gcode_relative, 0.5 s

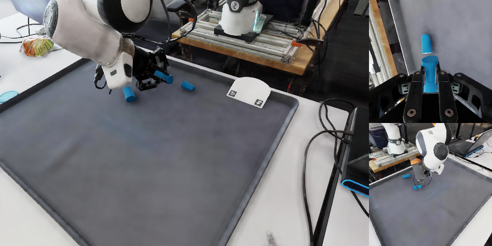R 455 -23 72, -66 18 -73, 70 -19 -69, 18. Camera 892 379 474, -54 -44 -72, -57 82 -6

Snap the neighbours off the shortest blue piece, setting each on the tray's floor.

G91 G1 X4.3 Y1.2 Z-26.2 A5.0 B-2.2 C-0.2 S0.1
